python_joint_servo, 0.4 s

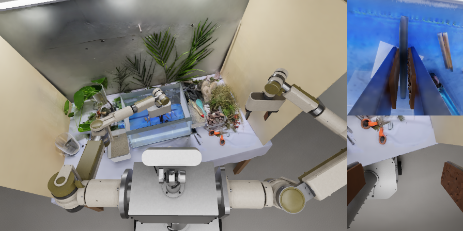R joints 25 31 -111 -69 -106 -124, 392 -401 354, -3 0 -100, -3 -100 0, 84. L joints 17 90 -52 -77 80 -74, 577 107 20, -1 0 -100, 36 -93 0, 8. Camera -148 -18 1255, 52 3 -85, 1 -100 -2
right.servo_j([0.435, 0.537, -1.934, -1.199, -1.852, -2.159])
right.gripper.move(0.084)
left.servo_j([0.288, 1.569, -0.914, -1.344, 1.397, -1.297])
left.gripper.move(0.008)

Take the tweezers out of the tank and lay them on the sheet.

left.servo_j([0.248, 1.553, -0.952, -1.376, 1.424, -1.310])
left.gripper.move(0.000)
